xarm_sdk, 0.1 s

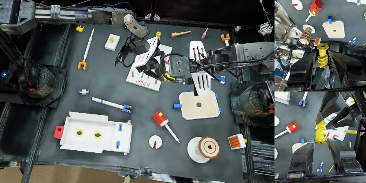R -12 -93 251, 19 45 -87, 92 21 31, 28. L -6 -44 229, -39 -53 -76, 92 -22 -32, 29. Camera -305 21 802, 38 2 -93, 9 -100 1
right.set_servo_cartesian([-12.4, -93.1, 250.5, 160.1, -22.1, 110.8])
right.set_gripper_position(357)
left.set_servo_cartesian([-5.5, -44.3, 229.1, -157.1, 34.8, 90.0])
left.set_gripper_position(374)

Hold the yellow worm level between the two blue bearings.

right.set_servo_cartesian([-12.1, -93.1, 250.5, 160.1, -22.0, 110.8])
right.set_gripper_position(0)
left.set_servo_cartesian([-6.9, -47.7, 225.3, -157.1, 34.8, 89.9])
left.set_gripper_position(379)
